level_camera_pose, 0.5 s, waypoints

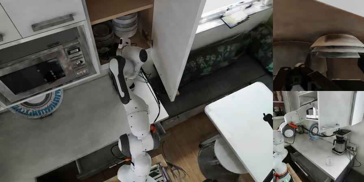R -209 941 900, -73 41 55, -60 0 -80, 81. Camera 1529, 0 85 53, 100 0 0
R448735475427541555440500420081

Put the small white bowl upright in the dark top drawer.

R448735475428541555440501420030
